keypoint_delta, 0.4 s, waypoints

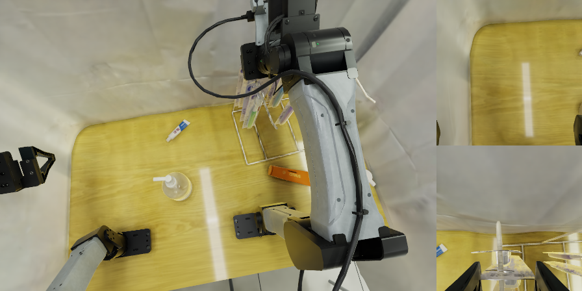R 84 397 342, -14 76 63, 98 0 21, 41. L -384 396 99, -10 86 49, 99 2 16, 98. Camera 723, -1 95 32, 100 1 0

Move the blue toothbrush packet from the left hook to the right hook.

R530499502503505491494506490 L500500500
